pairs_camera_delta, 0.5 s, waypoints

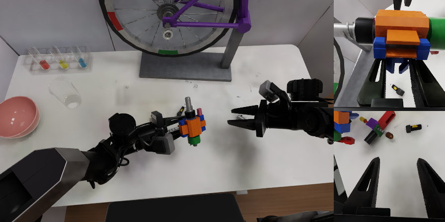R 195 16 601, -85 -2 52, 43 -58 69, 45. L 49 36 576, 92 -27 28, 20 95 25, 30. Camera 696, 0 -42 -91

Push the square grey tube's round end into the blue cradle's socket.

R: position x=+118 y=+26 z=+103 rotation rx=+19.9 ry=+13.6 rz=+1.1 grip=+5 | L: grip=-30
